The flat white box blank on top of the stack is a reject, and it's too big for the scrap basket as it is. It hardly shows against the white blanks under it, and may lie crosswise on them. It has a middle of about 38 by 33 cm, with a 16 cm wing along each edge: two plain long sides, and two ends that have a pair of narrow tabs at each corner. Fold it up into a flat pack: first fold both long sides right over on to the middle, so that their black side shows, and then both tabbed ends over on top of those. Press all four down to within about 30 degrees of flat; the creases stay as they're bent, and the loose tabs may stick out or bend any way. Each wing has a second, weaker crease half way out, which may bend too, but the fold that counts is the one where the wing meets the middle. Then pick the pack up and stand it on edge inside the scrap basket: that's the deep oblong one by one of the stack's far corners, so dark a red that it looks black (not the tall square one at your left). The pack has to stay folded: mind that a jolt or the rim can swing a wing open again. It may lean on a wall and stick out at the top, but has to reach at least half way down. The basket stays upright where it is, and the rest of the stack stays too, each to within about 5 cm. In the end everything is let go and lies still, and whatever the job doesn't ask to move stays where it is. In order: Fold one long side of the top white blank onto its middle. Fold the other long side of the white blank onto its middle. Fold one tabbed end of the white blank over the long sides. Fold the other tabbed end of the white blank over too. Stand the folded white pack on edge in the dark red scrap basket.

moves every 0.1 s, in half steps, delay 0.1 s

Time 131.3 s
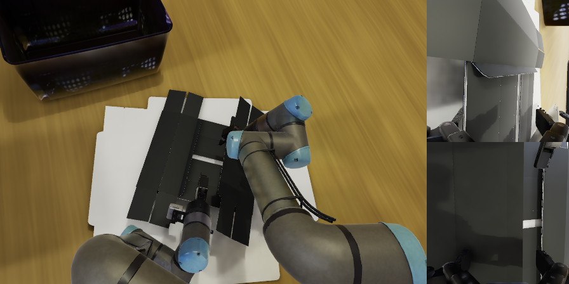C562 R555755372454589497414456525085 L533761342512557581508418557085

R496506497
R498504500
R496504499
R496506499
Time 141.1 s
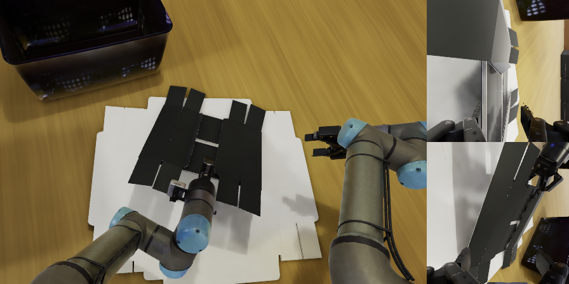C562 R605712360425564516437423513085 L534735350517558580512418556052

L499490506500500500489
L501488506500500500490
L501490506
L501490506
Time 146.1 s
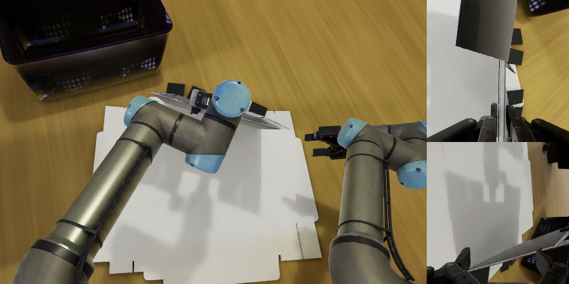C562 R605712360425564516437423513085 L539705379510588546518453587013

L500496500
hold
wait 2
L500500500496500501508
L500500500494500501508
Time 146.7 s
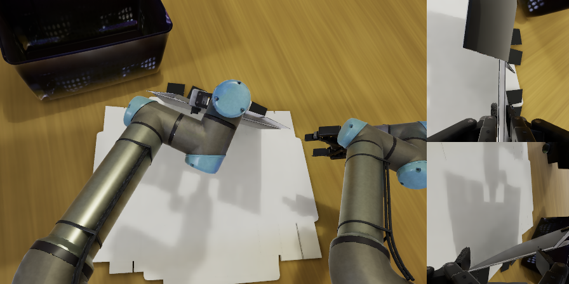C562 R605712360425564516437423513085 L539705379510588546518453587014

L501508504491500503509
L501516506491500503500
L501520508494500501500
L501518508
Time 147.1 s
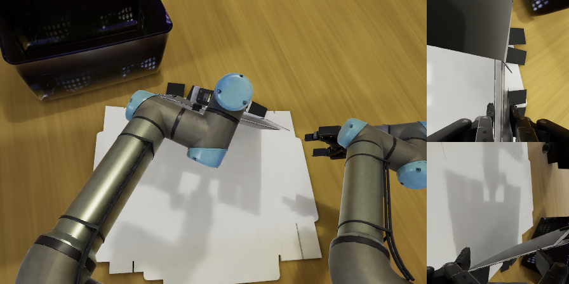C562 R605712360425564516437423513085 L539706380509591541519458589023

L501518508
L501518506
L501512504
L499512504
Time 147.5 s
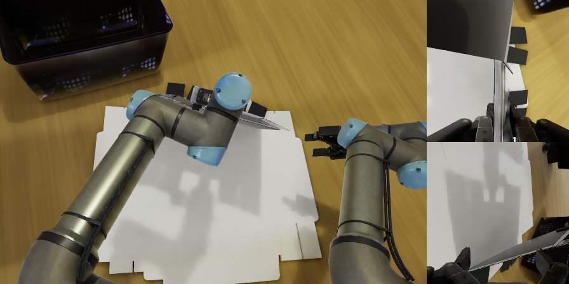C562 R605712360425564516437423513085 L540708381509591541519458589023

L499514504498500502500
L499514506
L501514506
L501510504
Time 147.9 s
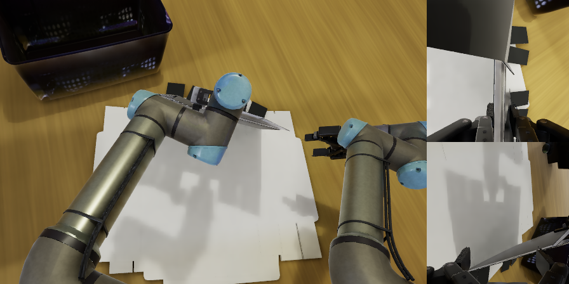C562 R605712360425564516437423513085 L540709382509591541519458589023

L499510504
L499508504
L499510504
L500508502
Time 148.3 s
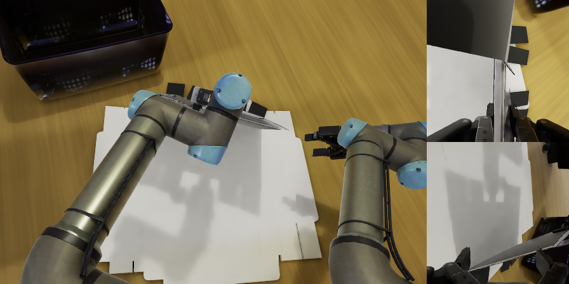C562 R605712360425564516437423513085 L540710382509591541519458589023

L499508504
L499508504
L499510504
L499508504
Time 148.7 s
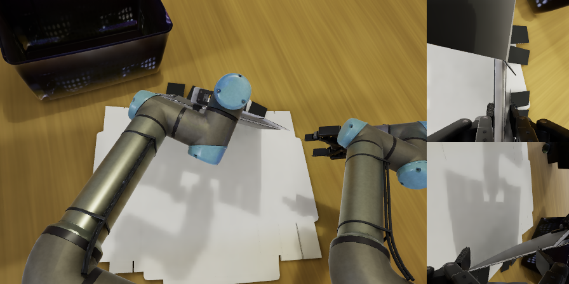C562 R605712360425564516437423513085 L540711383509591541519458589023

L499508504
L499510504
L499508504
L499510504
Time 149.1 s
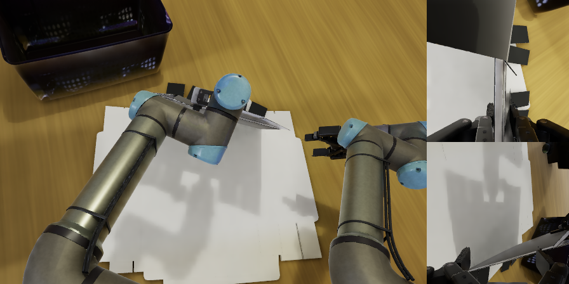C562 R605712360425564516437423513085 L540712383509591541519458589023

L499508504
L499506504502500498494
L500504502506500499494
L498504500509500497489
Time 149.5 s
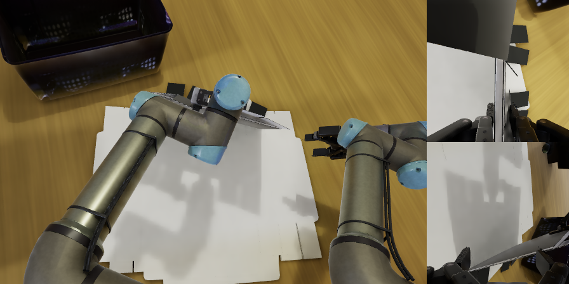C562 R605712360425564516437423513085 L540713384509590542519457589020

L498500500510500500494
L500500500506500499489
L500500500502500500494
L500500500500500500494
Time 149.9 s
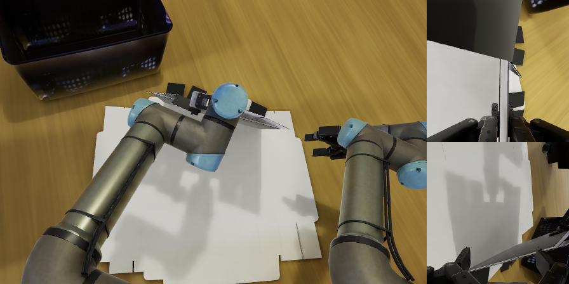C562 R605712360425564516437423513085 L540713384510588546518453586010

hold
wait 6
L500500500500500500492
L500500500500500500492
L500500500500500500492
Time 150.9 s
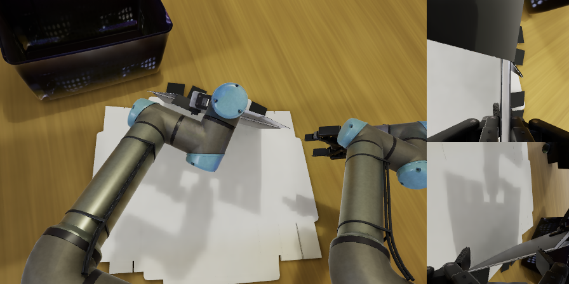C562 R605712360425564516437423513085 L540713384510588546518453586009

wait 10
L499462496
L498424489
L498394488
L498394488502500498492
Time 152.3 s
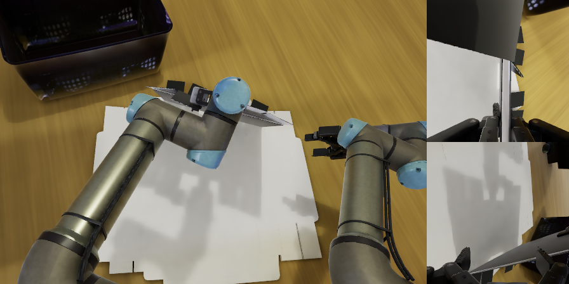C562 R605712360425564516437423513085 L540702382510588546518453586009

L498396488
L498394488504500499492
L498394488
L498396488
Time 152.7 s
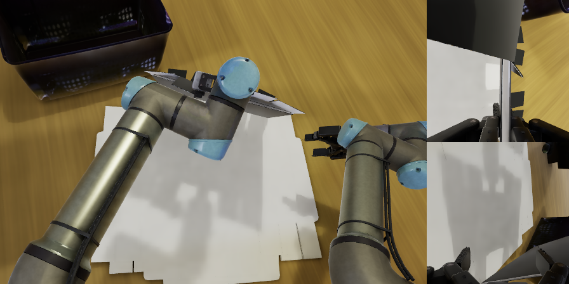C562 R605712360425564516437423513085 L539684380510587548518451585009

L496394487
L496394489502500500492
L493392493506498499492
L492392497509498497492
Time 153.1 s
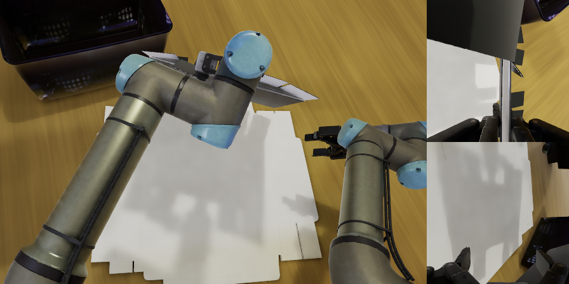C562 R605712360425564516437423513085 L539667379510587548518451585009

L488390502511496498492
L485386506511496498492
L480394511511494498492
L477400514511494498492
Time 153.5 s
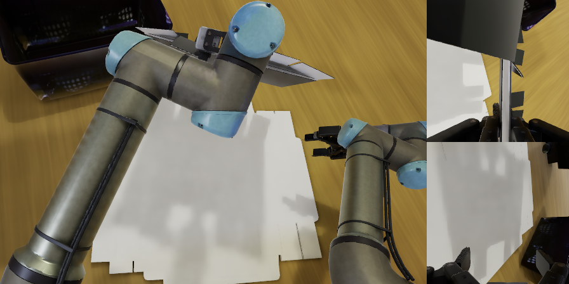C562 R605712360425564516437423513085 L536643379510583555515444581009

L461414524511490498492
L450426530510486500492
L453458528506488499492
L466478521504492501492
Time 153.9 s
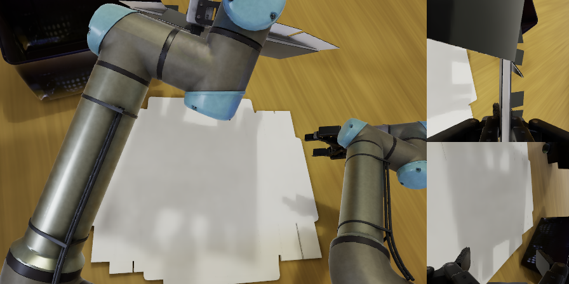C562 R605712360425564516437423513085 L529630383507579561509439579009

L473494518500494500492
L473490518502492500492
L471492517500492500492
L473492516502492500492
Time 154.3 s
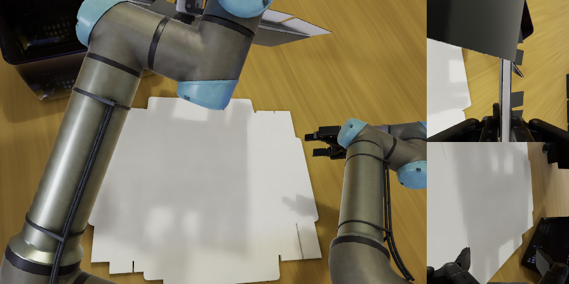C562 R605712360425564516437423513085 L523627386504578562505438578009

L477492514
L475494516502494500492
L473494518502494500492
L471496517502492500492
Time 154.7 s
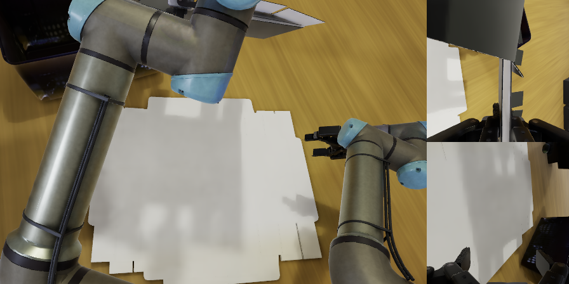C562 R605712360425564516437423513085 L519625389502577563502437577009

L473496518502492498492
L473494518502494498492
L471494517502494500492
L473494518502494500492
